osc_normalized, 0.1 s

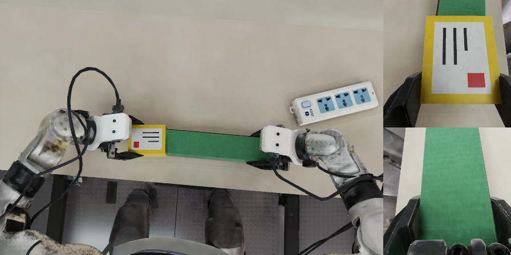R 257 -123 53, -5 73 -68, 100 4 -2, 51. L 244 113 57, 9 -75 -66, -99 -13 2, 60. Camera 132 -12 852, 19 3 -98, 14 -99 0

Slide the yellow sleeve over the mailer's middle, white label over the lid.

[-0.001, 0.004, 0.003, 0.006, -0.002, 0.008, 0.06, 0.001, -0.022, 0.004, -0.003, 0.004, -0.025, -0.35]
